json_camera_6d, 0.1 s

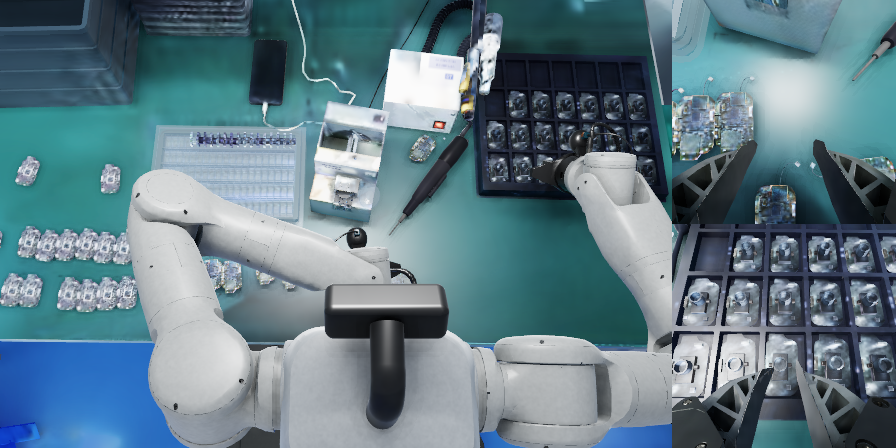R 443 -117 1234, 1 -20 98, 100 2 0, 26. L 37 86 1184, -3 0 100, 99 -10 3, 55. Camera 1195, 0 -32 -95
{"right": {"position": [0.443, -0.117, 1.234], "rotation": [0.016, -0.980, -0.197, 1.000, 0.017, -0.004], "gripper": 0.026}, "left": {"position": [0.037, 0.086, 1.184], "rotation": [-0.098, -0.995, 0.002, 0.995, -0.098, 0.033], "gripper": 0.055}}

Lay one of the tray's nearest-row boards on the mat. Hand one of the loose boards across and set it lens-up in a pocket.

{"right": {"position": [0.442, -0.117, 1.235], "rotation": [0.017, -0.980, -0.197, 1.000, 0.018, -0.004], "gripper": 0.026}, "left": {"position": [0.038, 0.120, 1.168], "rotation": [-0.100, -0.992, 0.079, 0.995, -0.098, 0.032], "gripper": 0.056}}
